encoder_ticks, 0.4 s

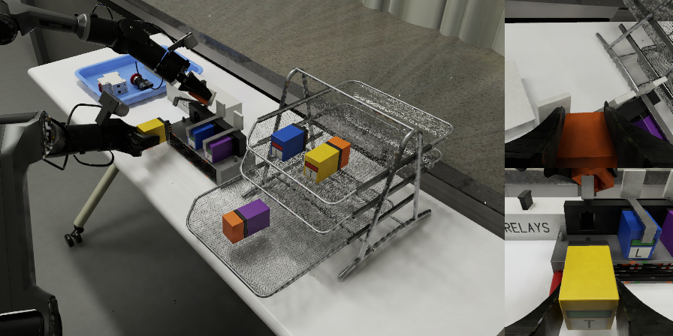R joints 64 134 -90 86 -59 -54, 398 96 79, 94 1 -33, 2 -100 2, 36. L joints -11 126 -98 -57 33 44, 547 85 140, 57 -56 -60, -41 -83 38, 36. Camera 4 -789 704, 49 63 -61, 79 -61 1
2782,3568,1027,3029,1382,1433,36,1927,3487,933,1402,2428,2548,36

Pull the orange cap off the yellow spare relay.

2772,3577,1003,3039,1388,1411,20,1931,3480,931,1400,2415,2549,20
